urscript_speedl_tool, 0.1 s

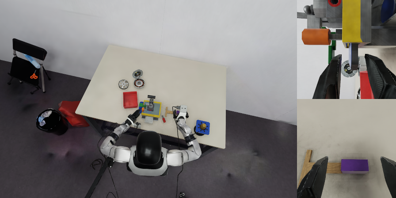R 262 1122 513, 13 49 86, 99 0 -15, 74. L -48 1115 505, 66 0 75, 0 100 0, 30. Camera 1193, 2 88 48, 100 -2 0

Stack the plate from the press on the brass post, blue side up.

speedl(in_tool([0.000, 0.000, 0.000, 0.00, 0.00, 0.00]), a=5) # right
rq_move(23) # right
speedl(in_tool([-0.003, -0.007, 0.000, 0.04, -0.02, 0.03]), a=5) # left
rq_move(255) # left
